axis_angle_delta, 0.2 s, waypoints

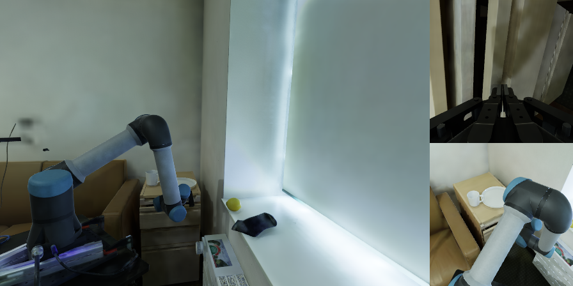R 647 110 128, 38 64 -67, -34 -57 -74, 1. Camera -204 -851 713, 78 61 -13, 61 -79 1

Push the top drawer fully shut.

position: 1.6 2.2 -0.2; rotation: 0.52 0.44 0.73 0.2; gripper: 0.0
